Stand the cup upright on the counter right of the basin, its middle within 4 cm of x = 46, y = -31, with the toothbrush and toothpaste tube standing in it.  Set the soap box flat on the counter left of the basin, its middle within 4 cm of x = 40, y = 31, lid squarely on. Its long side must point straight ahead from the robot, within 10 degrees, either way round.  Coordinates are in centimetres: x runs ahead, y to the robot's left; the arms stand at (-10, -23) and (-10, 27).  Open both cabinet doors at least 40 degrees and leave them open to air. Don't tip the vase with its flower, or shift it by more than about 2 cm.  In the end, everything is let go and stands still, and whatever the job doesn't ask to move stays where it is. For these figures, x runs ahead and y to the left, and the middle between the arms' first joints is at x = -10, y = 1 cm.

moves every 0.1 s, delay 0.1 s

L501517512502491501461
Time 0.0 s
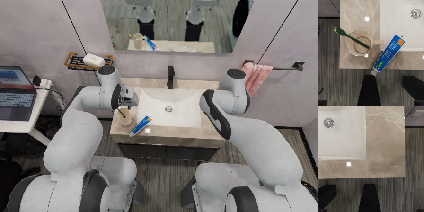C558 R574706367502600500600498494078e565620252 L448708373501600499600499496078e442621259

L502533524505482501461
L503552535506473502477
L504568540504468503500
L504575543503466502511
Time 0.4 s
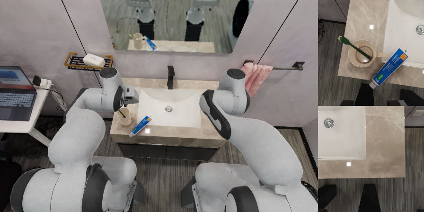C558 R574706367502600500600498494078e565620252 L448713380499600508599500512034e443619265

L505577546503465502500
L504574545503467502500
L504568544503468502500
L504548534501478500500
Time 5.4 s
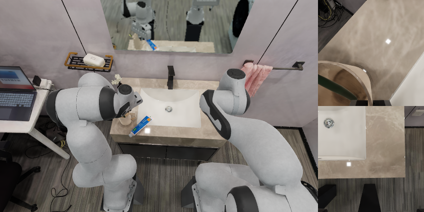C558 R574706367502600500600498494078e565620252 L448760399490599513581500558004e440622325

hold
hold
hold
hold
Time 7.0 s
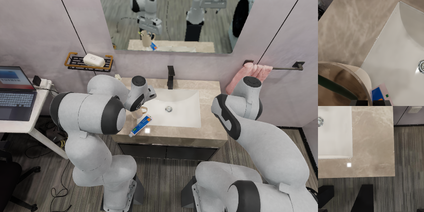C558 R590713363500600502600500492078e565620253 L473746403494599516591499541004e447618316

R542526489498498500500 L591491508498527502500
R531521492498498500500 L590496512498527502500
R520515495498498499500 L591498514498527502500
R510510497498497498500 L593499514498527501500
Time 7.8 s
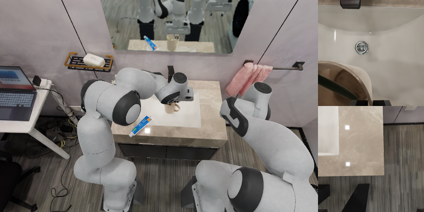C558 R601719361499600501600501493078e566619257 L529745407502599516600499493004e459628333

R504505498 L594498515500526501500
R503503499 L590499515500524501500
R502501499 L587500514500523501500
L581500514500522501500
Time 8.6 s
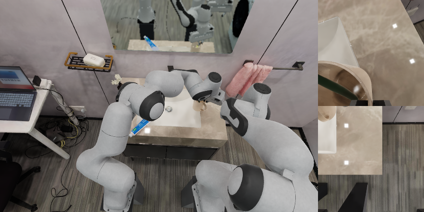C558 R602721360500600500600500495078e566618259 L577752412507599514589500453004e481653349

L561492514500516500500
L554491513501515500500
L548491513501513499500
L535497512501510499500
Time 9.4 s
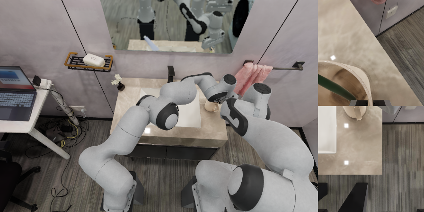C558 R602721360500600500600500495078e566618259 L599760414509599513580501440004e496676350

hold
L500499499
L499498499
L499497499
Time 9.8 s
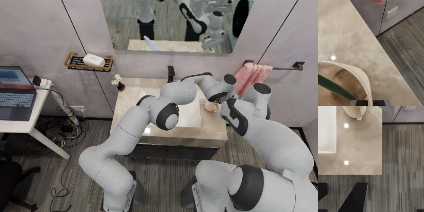C558 R602721360500600500600500495078e566618259 L599760414509599513580501440004e496676349

L499496499
L499495499
L499494499
L499493498
L499492498
L499491498
L499490498
L499489498
L499488498
L499488498500501500535
L499488498500501500535
L499487498500501500526
L501484498500501499505
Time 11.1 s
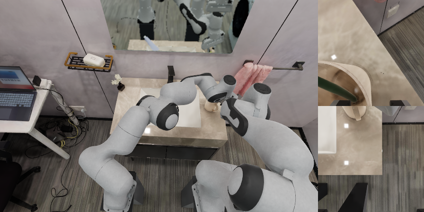C558 R602721360500600500600500495078e566618259 L599761414508599513580501440037e496676350

L502480499
L502480499
L501482498
L500487497
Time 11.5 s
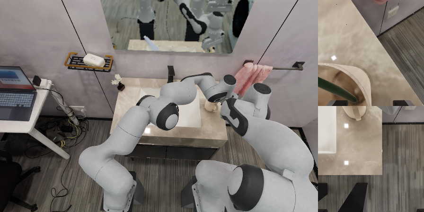C558 R602721360500600500600500495078e566618259 L599759415509599514580501440040e496675349

L498494496
L496479495
L496460496
L487442499
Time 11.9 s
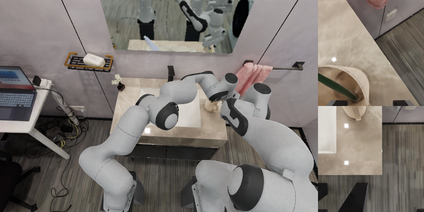C558 R602721360500600500600500495078e566618259 L600755414509599514580501440040e495672349

L477430501499499500500
L460441502
L445456502499499501500
L432469502
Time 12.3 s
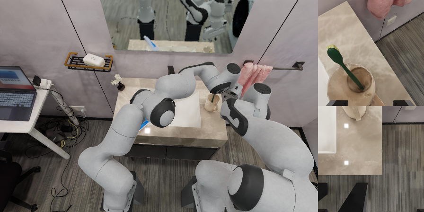C558 R602721360500600500600500495078e566618259 L595736415509598515581501442040e490660347

L426475502499500500500
L420474503500500499500
L415471503500499498500
R481506510502489504500 L409469503501499498519
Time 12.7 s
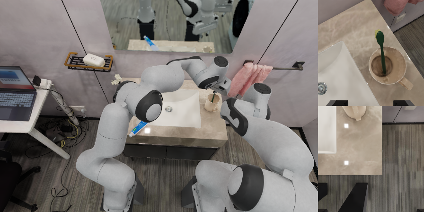C558 R602721360500600500600500495078e566618259 L575727417508599514583501444040e476644344

R462512521504479508500 L406469504501499498519
R440519533505468514500 L404472506502499498512
R425524542506462518500 L404474507502499498500
R421527547505459519500 L405478509502499498500
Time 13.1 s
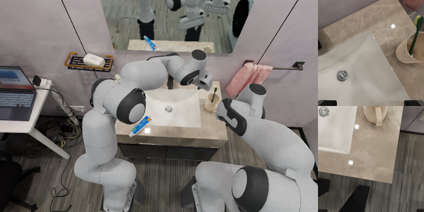C558 R592723364493600504599506516078e570618260 L547719419508599515585501447060e462629334

R422530549505458518500 L407480510503499498500
R424531549504458518500 L409481512503499498500
R426532551504458517500 L410482514503499498500
R427533550504457516500 L410481515504499498500
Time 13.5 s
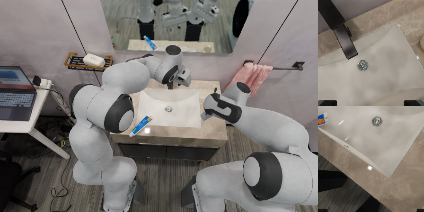C558 R568729374472596504580521557078e577616273 L518714422508598515587500450060e453621321

R427535550505457515500 L410481517504499498500
R426538547505457515500 L411480518504499498500
R424539544505457515500 L412480518504499498500
R422541540505457515500 L413480519504499498500
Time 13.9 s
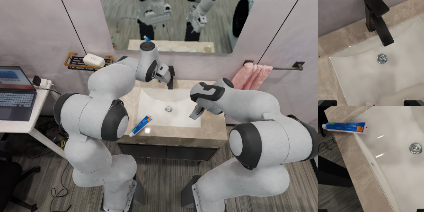C558 R546737383456590495544526586078e571615295 L489710425508598517588500453060e449617312

R419543538505457516500 L413480519504500498500
R416545534505457517500 L414480519503500498500
R414547531505456518500 L414480519502500498500
R413549528505457519500 L417481520502500498500
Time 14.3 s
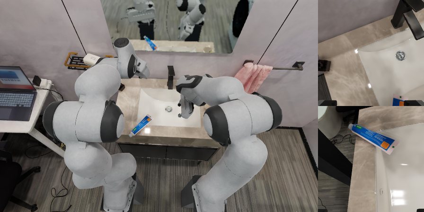C558 R526746390450584479499523597078e557621314 L460706429508598520590501456060e446616308

R412550526505457519500 L420480521502500497500
R413550524505457520500 L448483519502501497500
R413549524504458521500 L474486517502502498500
R421546522503462520500 L496490515501503498500
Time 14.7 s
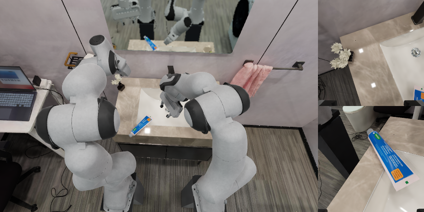C558 R503758394451578462454513588078e545633330 L436703430508597521591501460060e443616307

R429543520502465518500 L507492514501504498500
R452532515501476513500 L507493513501504498500
R470521510499485508500 L506493513501504498500
R484512506498492506500 L505495512501503498500
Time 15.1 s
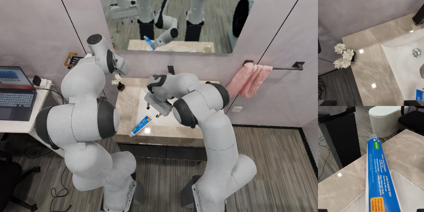C558 R485768398454574450428502570078e537646341 L435701431509597522591501459060e443616307

R490505502498495504500 L503498511
R490502500497496504500 L501502508
R489503498497497504500 L500504506
R490505498498497503500 L500504503
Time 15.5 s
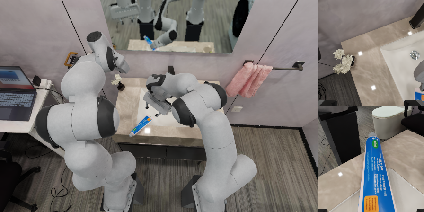C558 R484768399454572449426500567078e537649343 L436700433510597522590500457060e442616308

R493507499 L499502501
R496506500
R499503500 L499498498
L499497498
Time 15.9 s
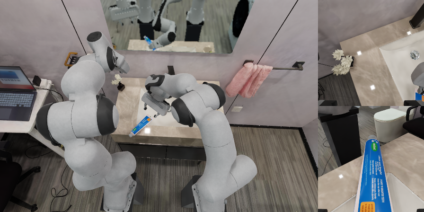C558 R482770399454571446424500565078e536651344 L436701434511597522590499457060e442616310

R501498501 L499498498
R501497500 L499498498
R501497499 L499498497
R501498499 L499498497
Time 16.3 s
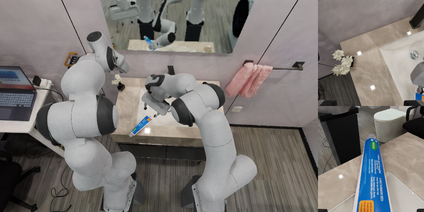C558 R482770399454570446424500565078e536652345 L436701434511597522590499457060e442616310

R500498498 L499498497
R500498498 L499498497
R500498498 L500498497
R500498498 L500499497
R501498498 L500500497
R501498499 L500501497
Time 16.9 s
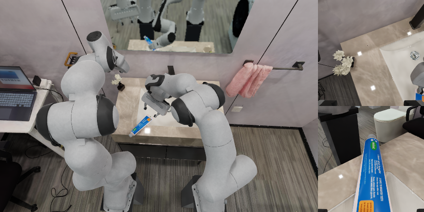C558 R482770399454570446424500565078e536652345 L436700434511597522590500457060e442616309

R501498498 L500502497
R501498498 L500502497
R501499498 L500502498
R501500498
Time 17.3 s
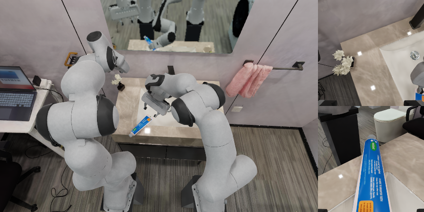C558 R482770399454571446424500565078e536651345 L436700434511597522590500457060e442616309

hold
hold
hold
hold
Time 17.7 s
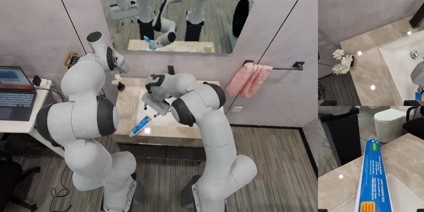C558 R482770399454570446424500565078e536651344 L436700433511597522590500457060e442616309

hold
R490510493
R480521484499501499500
R478529482
R479536484
R483539490
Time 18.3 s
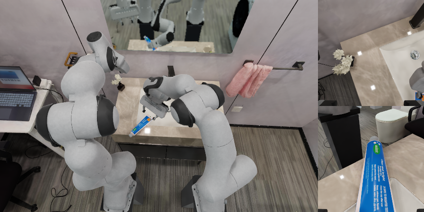C558 R479773394455570445423501564078e535652344 L436700434511597522590500457060e442616309

R485541494500503500500
R488532499500504501500
R490522503500504501500
R491513507501503502495
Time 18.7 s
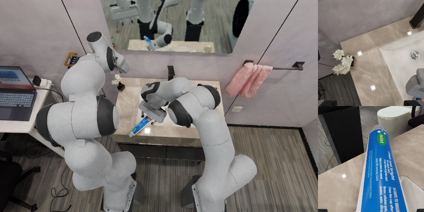C558 R477781390457571445423503564078e533655346 L436700434511597522590500457060e442616309

R491508509501503502495
R491507509501503503490
R491508508501503502490
R493508507501502502490
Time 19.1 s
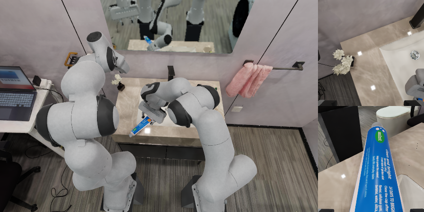C558 R476782390455571445424502565060e533656346 L436700434511597522590500457060e442616309

R495508505501501501490
R497506503500500501490
R499504501500500500490
R501502500500500500490
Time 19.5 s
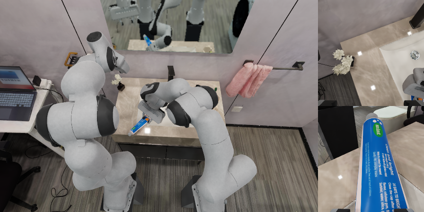C558 R474784392453570446425501566042e532658347 L436700434511597522590500457060e442616309

R502500499500500500490
R502499499500500500490
R501498498500500500490
R501498498500500500490
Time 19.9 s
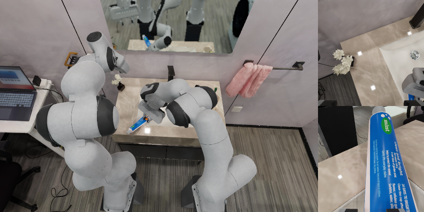C558 R475784392453571447425501566015e532659347 L436700434511597522590500457060e442616309

R501498498500500500495
R501498498500500500491
R501498498500500500496
R501498498
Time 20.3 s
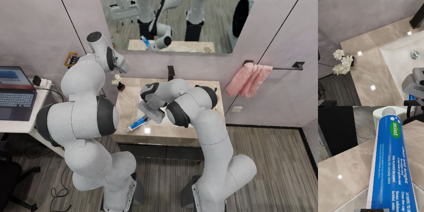C558 R474784392453571447425500566000e532659347 L436700434511597522590500457060e442616309

R501498498
R501498498
R501498498500500500505
R501498499
R501497499
R501497499
R501497500
R500498500
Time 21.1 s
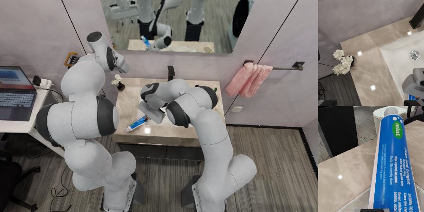C558 R475784391454570446425501566000e532658347 L436700434511597522590500457060e442616309

hold
hold
hold
hold
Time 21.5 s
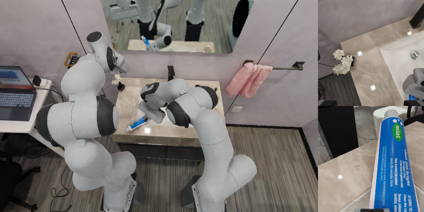C558 R475784391454570446425501566000e532658346 L436700434511597522590500457060e442616309

hold
R500497501
R500493501
R500489501
R500486500
R501485501499500499540
R501484501499501499540
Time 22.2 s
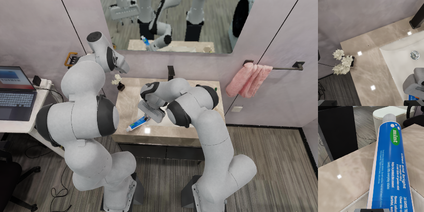C558 R474781392453571447425499566006e532656346 L436700434511597522590500457060e442616309

R502483509498503499540
R504482516498505499540
R505481522497507499531
R505480526497508499517
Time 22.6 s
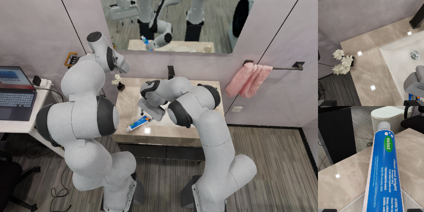C558 R474777394452572449426498567070e533654345 L436700434511597522590500457060e442616309

R503485521497506499500
R500491514496504500500
R499496507496502500500
R498499504496502500500
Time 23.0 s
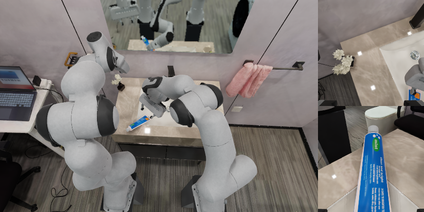C558 R476773399450572452430498571078e535653345 L436700434511597522590500457060e442616309

R498499504496501499500
R498499504496501499500
R498500504
R499502504
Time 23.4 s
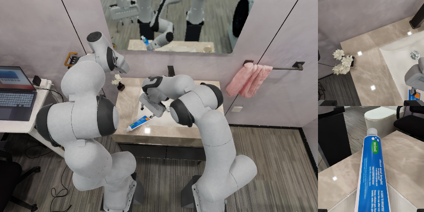C558 R475772399449571451430500572078e535653345 L436700434511597522590500457060e442616309

R501504503
R501505502
R501505501
R500503500
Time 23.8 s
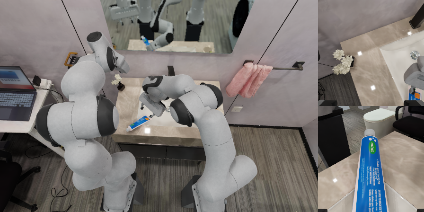C558 R475773400449570450431501572078e535654346 L436700434511597522590500457060e442616309

hold
hold
R500498499
R500498499
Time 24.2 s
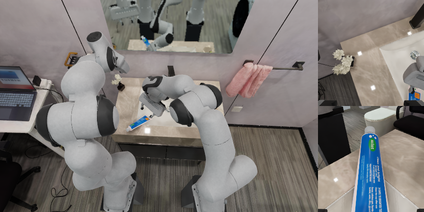C558 R475773401450570450430502572078e535655346 L436700434511597522590500457060e442616309

R500498498
R500498498
R500498499
R501498499
R501498499
R501498499
R501498499
R501498499
R501498499
R500509498502501499500
R499520496502501498500
R498530495503501497500
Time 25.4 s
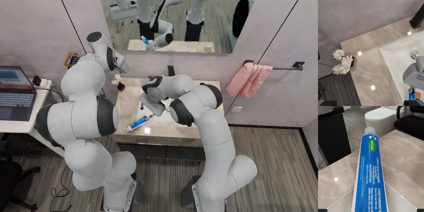C558 R475773401450571450430501572078e535655346 L436700434511597522590500457060e442616309

R497538494504500497500
R497538495503500497500
R496535496503499498500
R496529498
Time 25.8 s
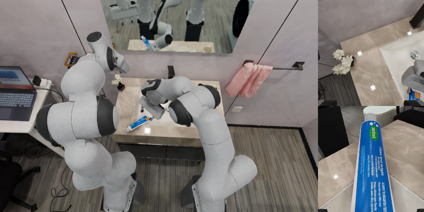C558 R475780399451573452431502573078e534657347 L436700434511597522590500457060e442616309

R495525499503499500500
R494523501503499500500
R493523501503498501500
R494520502503498501500
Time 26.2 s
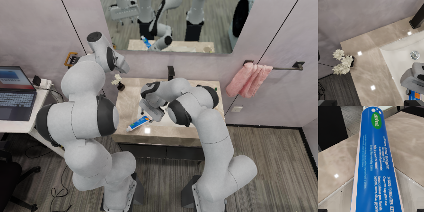C558 R474785397452574452432503573078e533659348 L436700434511597522590500457060e442616309

R494517503503498501500
R495514505503499501500
R495512505503499501500
R495512505503499501500
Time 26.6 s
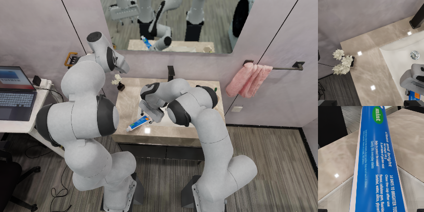C558 R474787396453574452431503573078e533660348 L436700434511597522590500457060e442616309

R495512504503499501500
R496511504
R496509503
R498505502
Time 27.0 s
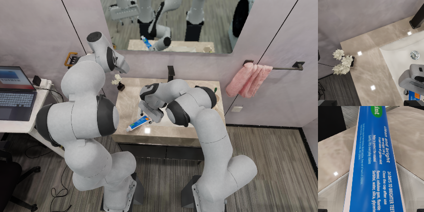C558 R473789397453575453430502572078e532662349 L436700434511597522590500457060e442616309

R499501502
R500498502
R501497501
R501497500
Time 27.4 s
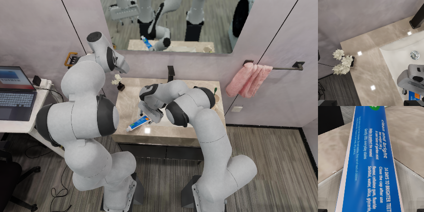C558 R473790398452575453431501572078e531663349 L436700434511597522590500457060e442616309

R501497498
R501497498
R501497498
R501497498
R501497498
R501497498
R501497498
R501497498
R501498497
R501498497
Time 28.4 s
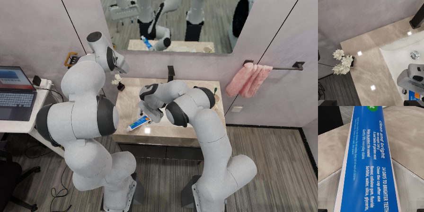C558 R473790398452575454431500572078e531663349 L436700434511597522590500457060e442616309

R501499498
R501500498
hold
hold
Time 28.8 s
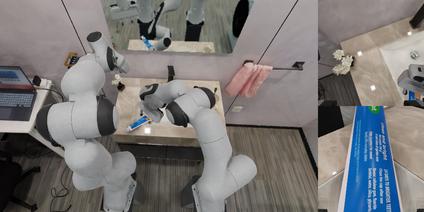C558 R473790397452574453431501572078e531663349 L436700434511597522590500457060e442616309

hold
hold
R500500501500500500495
R500500501500500500495
R500500501500500500490
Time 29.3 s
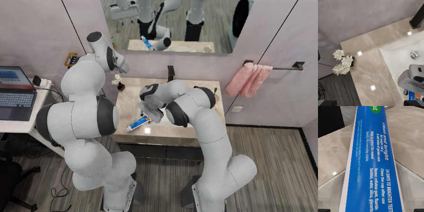C558 R473790397452574453431501572071e531663349 L436700434511597522590500457060e442616309

R500500501500500500490
R500500501500500500490
R500500501500500500490
R499500501500500500495
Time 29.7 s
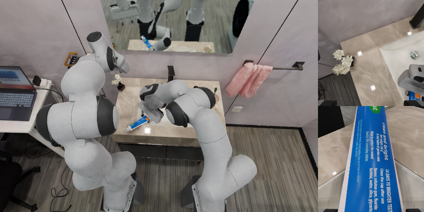C558 R473790397452574453431501572059e531663349 L436700434511597522590500457060e442616309

R499500501500500500495
R499500501500500500495
R499500501500500500505
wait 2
R502484501501501499500 L483497507499497500518
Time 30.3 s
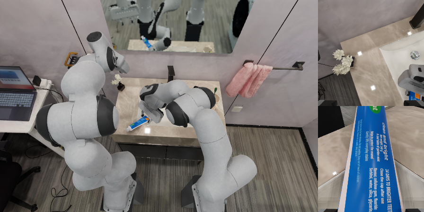C558 R473790397452574453431501572058e531662349 L436700434511597522590500457060e442616309

R505468501502501497500 L466494515499494500518
R514451501505503494500 L451492521499491501511
R523439499506505490500 L444492525499489500500
R540431499510508481500 L443493526499489500500
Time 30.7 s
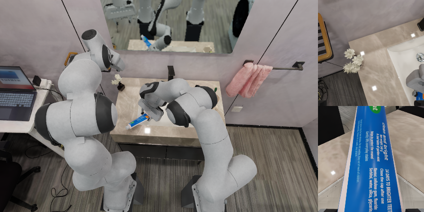C558 R474783400452576456432499573058e532657346 L427698437509597523593501462078e440617312

R554428499514510475500 L444493527498489500500
R565426498517512470500 L445492527498489500500
R569424497519513469500 L446491527498489499500
R571424497519514468500 L446491528499489499500
